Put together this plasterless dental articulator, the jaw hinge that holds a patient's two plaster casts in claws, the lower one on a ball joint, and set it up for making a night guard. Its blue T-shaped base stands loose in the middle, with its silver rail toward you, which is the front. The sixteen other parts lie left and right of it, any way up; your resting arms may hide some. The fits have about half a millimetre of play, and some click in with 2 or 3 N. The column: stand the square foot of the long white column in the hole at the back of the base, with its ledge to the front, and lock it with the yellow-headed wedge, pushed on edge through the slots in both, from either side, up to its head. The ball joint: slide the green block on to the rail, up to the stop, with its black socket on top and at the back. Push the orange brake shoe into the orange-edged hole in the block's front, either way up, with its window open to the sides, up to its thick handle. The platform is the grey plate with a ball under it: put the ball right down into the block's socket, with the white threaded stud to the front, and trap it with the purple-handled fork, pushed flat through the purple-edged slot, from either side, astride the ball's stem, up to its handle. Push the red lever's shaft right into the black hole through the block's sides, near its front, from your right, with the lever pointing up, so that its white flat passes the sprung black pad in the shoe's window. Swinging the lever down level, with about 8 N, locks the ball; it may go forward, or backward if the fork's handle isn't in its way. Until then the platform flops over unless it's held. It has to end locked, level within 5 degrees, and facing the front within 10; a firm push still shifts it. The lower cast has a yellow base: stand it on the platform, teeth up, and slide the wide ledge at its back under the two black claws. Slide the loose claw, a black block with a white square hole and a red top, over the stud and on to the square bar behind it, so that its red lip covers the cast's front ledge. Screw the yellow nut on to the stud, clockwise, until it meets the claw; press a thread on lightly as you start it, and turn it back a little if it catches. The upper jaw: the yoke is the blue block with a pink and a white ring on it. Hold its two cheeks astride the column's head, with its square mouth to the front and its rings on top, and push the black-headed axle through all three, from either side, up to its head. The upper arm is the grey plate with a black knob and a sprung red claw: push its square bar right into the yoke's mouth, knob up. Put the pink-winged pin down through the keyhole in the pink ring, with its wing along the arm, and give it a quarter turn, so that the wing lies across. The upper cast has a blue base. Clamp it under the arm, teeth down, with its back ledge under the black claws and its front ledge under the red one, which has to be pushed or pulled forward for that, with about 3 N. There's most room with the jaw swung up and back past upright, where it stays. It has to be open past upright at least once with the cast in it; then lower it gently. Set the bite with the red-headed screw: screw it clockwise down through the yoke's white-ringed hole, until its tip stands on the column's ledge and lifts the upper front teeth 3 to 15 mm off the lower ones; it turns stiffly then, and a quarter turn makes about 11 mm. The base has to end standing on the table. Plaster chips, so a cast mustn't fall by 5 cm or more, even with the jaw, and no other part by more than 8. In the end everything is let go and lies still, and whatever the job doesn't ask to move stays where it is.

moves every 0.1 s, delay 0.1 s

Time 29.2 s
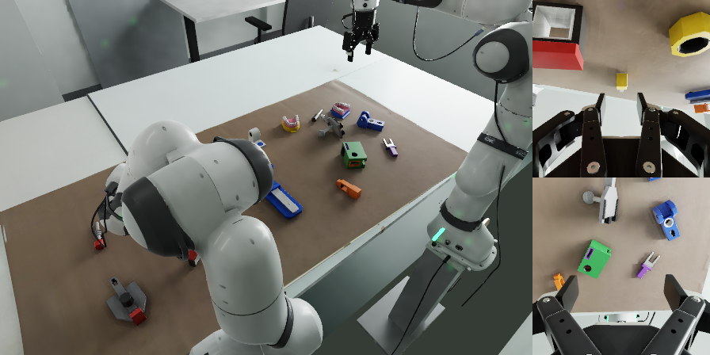C545 R586630531509599494583496556087e649578441 L469700386577561481524500597041e477584329

Le400524414
Le399524414
Le399524414
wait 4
L507504498
L513509497
L520514495
L524518495
L521516497
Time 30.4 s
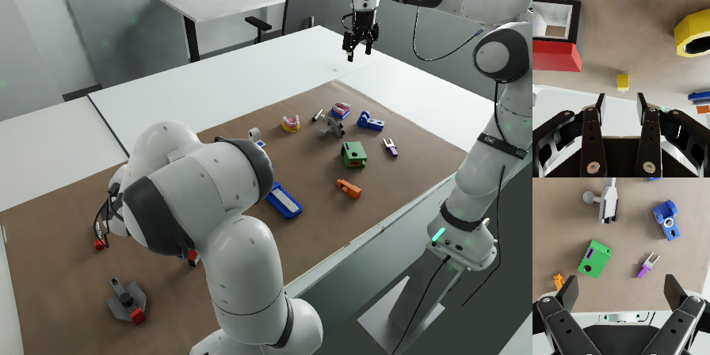C545 R586630531509599494583496556087e649578441 L471702385577560480525501597041e477584330

L520514499
L518512500502497500500e511498502
L518511501502497500500e512498502
L516510501502497500500
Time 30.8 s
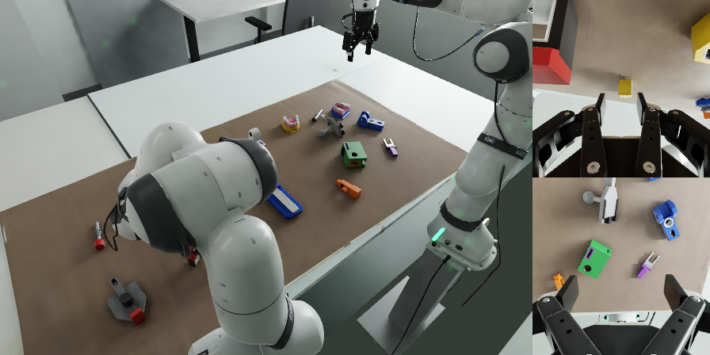C545 R586630531509599494583496556087e649578441 L475705384577560478526502597041e479584330

L515510502503497500500
L514510502503497500500
L511509502503496500500
L511509502502496499500e508499502
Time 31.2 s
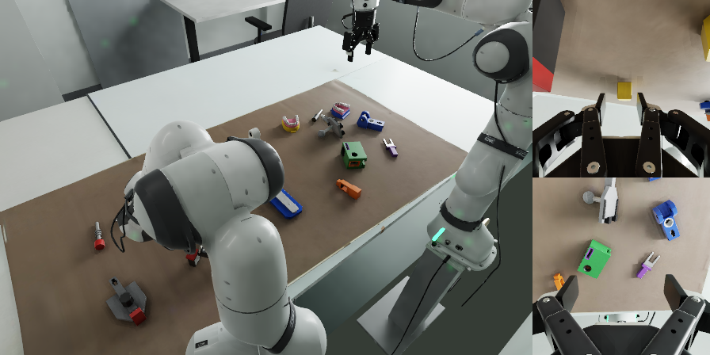C545 R586630531509599494583496556087e649578441 L478707383576560478527502596041e481584331

L511508502502497499500e509499503
L511508502502497500500
L510508503502497500500
L508508503502497500500
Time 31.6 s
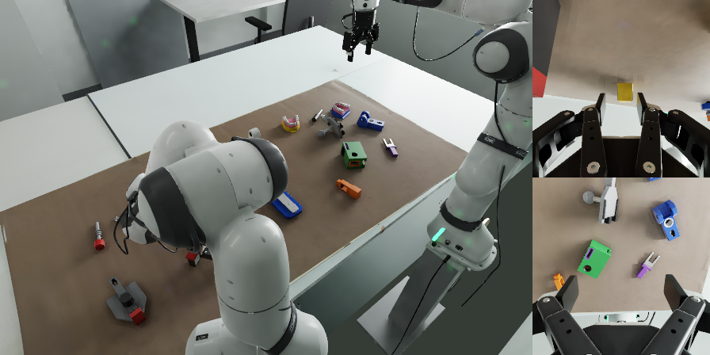C545 R586630531509599494583496556087e649578441 L480708383577560478526501596041e482583331

L505507503502497499500
L504506503502497499500
L504506503502497499500
L505506504502497499500
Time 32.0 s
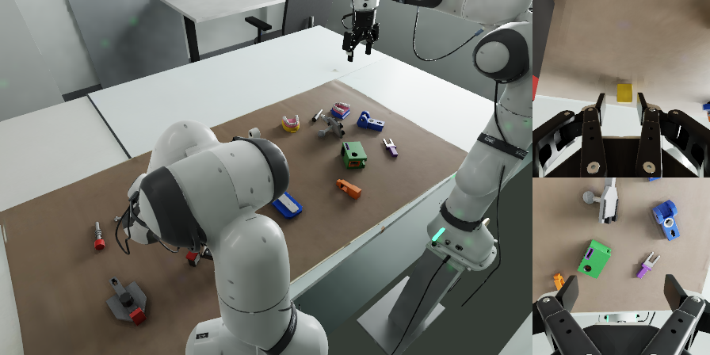C545 R586630531509599494583496556087e649578441 L480708383577561479526501597041e483583331

L504506502
L503505501
L501503501
hold
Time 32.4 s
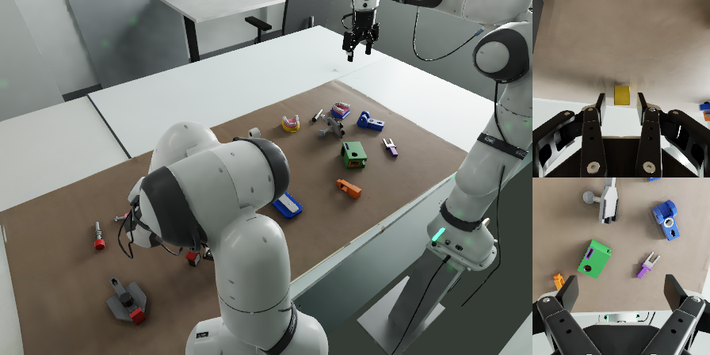C545 R586630531509599494583496556087e649578441 L481709383578560481524499597041e483583332

hold
hold
hold
L499500501499500500460
L499500501499500500460
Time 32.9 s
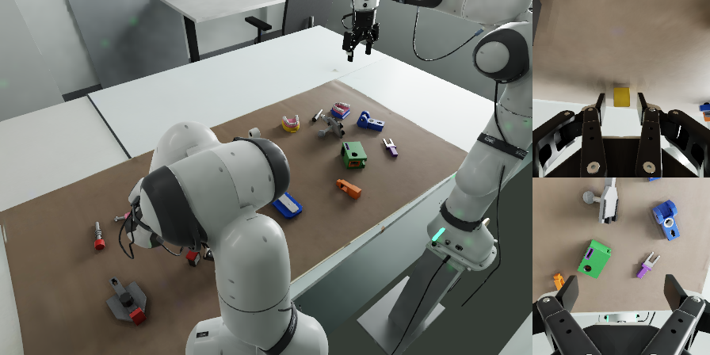C545 R586630531509599494583496556087e649578441 L481710383578560481524499597041e483583332

L499499501500500500460
L499499501500500500476
L499499501500500501481
L499499501500500500481
